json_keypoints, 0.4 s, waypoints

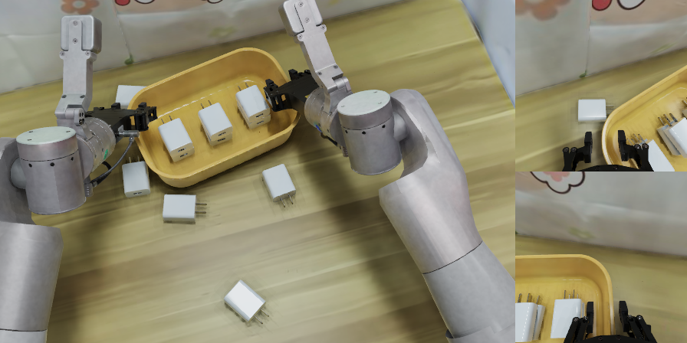R 578 -137 65, 75 15 -64, 18 -98 -1, 32. L 590 97 72, 64 -30 -71, -32 -94 11, 33. Camera 119 36 842, 39 -11 -92, -28 -96 0
{"right": {"points": [488.4, -154.4, 142.6, 573.7, -111.2, 65.6, 583.1, -162.3, 64.8]}, "left": {"points": [514.1, 133.4, 157.2, 581.8, 72.2, 74.9, 598.8, 121.8, 68.9]}}

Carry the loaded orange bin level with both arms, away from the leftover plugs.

{"right": {"points": [493.7, -157.9, 132.7, 581.8, -130.5, 55.3, 585.4, -150.1, 55.1]}, "left": {"points": [516.5, 132.2, 145.8, 589.0, 87.0, 61.0, 595.4, 105.8, 58.8]}}
